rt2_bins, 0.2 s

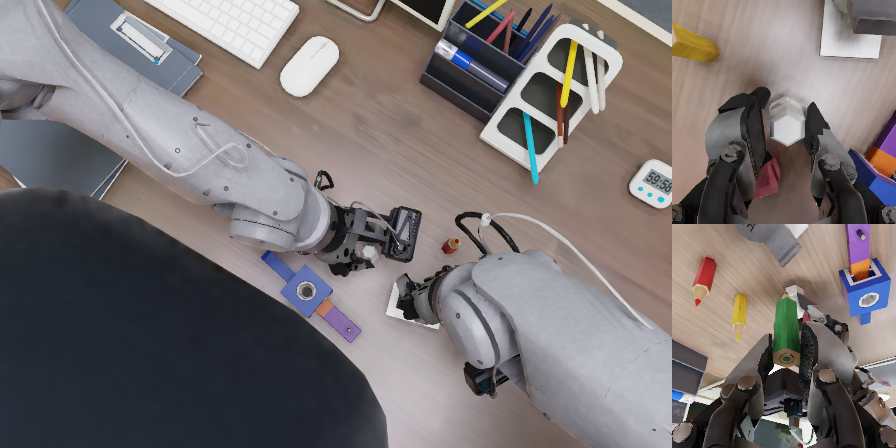R 300 -106 173, 2 21 -98, -87 48 8, 19. L 321 -20 50, 18 -50 -85, -94 -34 0, 23. Camera 194 -44 967, 15 9 -98, 54 -84 0

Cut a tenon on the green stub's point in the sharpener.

0 128 127 128 127 128 128 255 127 128 123 128 128 128 255
